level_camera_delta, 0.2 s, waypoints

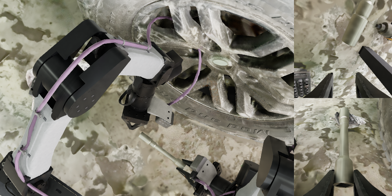R 101 919 149, -76 34 55, 58 -1 81, 21. L -38 864 262, -21 93 -29, -14 -33 -94, 25. Camera 1138, 0 93 36, 100 0 0

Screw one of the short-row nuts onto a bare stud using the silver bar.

R501499501500500500479 L441515536523443508499
